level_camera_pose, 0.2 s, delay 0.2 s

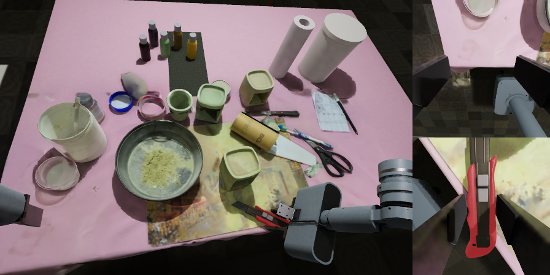R 251 593 71, -21 97 9, 43 0 90, 40. L -289 421 45, -3 100 1, 99 3 13, 87. Camera 615, 10 88 46, 99 -11 0
R563648268479597509543500590040 L428605261497600501599503513087

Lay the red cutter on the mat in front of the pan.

R563645268479597509543500590000
